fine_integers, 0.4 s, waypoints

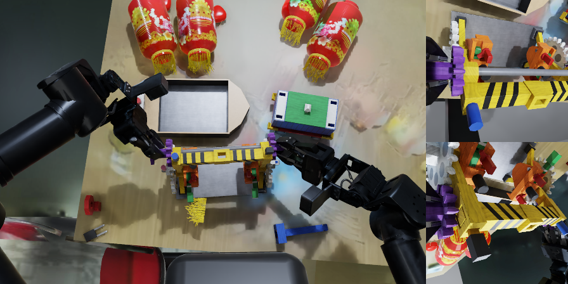R 387 -145 167, 51 75 -42, 59 4 80, 22. L 379 153 175, -46 -51 -73, -82 -6 56, 23. Camera 155 20 1162, 24 0 -97, 0 -100 0
38691,-14488,16700,13436,22177,16618,2216,37857,15340,17546,18704,-14780,-550,2265

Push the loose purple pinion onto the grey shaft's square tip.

38698,-14712,16719,13453,22160,16603,3756,37877,15280,17537,18695,-14805,-525,0
